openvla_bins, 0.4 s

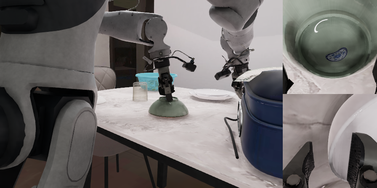R 444 8 913, 26 93 27, 91 -32 25, 33. L 102 9 800, 21 96 17, 0 18 -98, 82. Camera 222, 0 -98 -18

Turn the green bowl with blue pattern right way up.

128 128 128 128 128 128 72 128 135 130 128 128 128 176
